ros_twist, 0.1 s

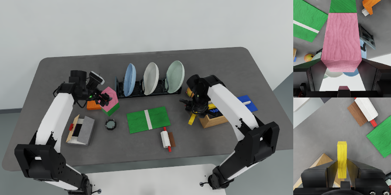R 275 -218 151, -1 -1 -100, 55 83 -2, 18. L 387 195 198, 41 -46 -79, 71 70 -3, 52. Camera -85 25 878, 55 -3 -83, -6 -100 -1

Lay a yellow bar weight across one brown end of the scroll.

right_twist: {linear: {x: -0.110, y: 0.180, z: -0.107}, angular: {x: 0.00, y: -0.04, z: 1.06}}
right_gripper: {position: 0.003}
left_twist: {linear: {x: 0.088, y: 0.226, z: 0.012}, angular: {x: -0.01, y: 0.01, z: 0.86}}
left_gripper: {position: 0.038}
